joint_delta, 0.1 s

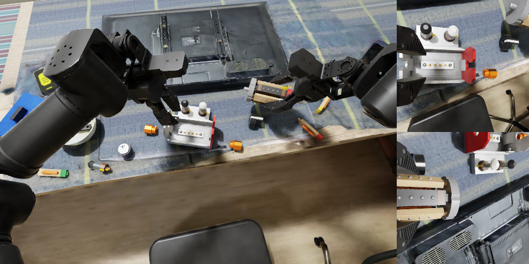R joints -58 -73 52 -118 -42 54 39, 514 -257 105, 38 39 -84, 88 -44 19, 70. L joints -84 33 -73 -93 8 42 -90, 475 49 141, -11 -31 -94, -95 31 0, 36. Camera 184 30 691, 38 -7 -92, -17 -98 0

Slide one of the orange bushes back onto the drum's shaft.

R485566436467514607538460 L494536501519498443482504
